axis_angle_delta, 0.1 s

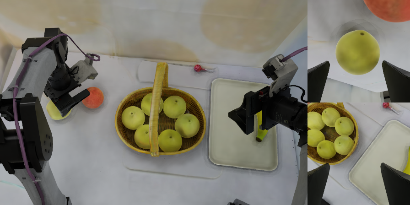R 263 -232 245, 64 51 -57, 50 -84 -19, 84. L 352 290 64, -5 5 -100, -77 -64 0, 87. Camera 3 4 864, 40 -2 -92, -1 -100 2

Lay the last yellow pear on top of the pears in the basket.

right gripper: 8.5
left position: -0.3 0.0 -1.4; rotation: -0.68 0.73 0.05 0.6; gripper: 8.7
